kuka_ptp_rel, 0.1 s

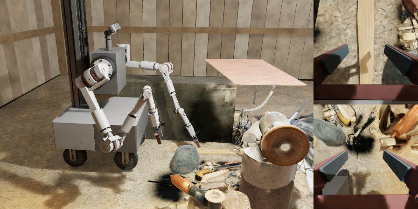R joints 123 -67 -85 -117 30 136 10, 392 -402 364, 24 2 -97, 0 -100 -2, 78. L joints 2 107 89 -66 -53 10 -148, 647 125 65, 47 -4 -88, 8 -99 8, 78. Camera 525 -1838 1114, -10 93 -34, 99 11 0

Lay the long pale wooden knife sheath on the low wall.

L: PTP_REL {A1 2.16, A2 0.71, A3 4.64, A4 4.58, A5 -0.37, A6 -5.92, A7 -1.29}
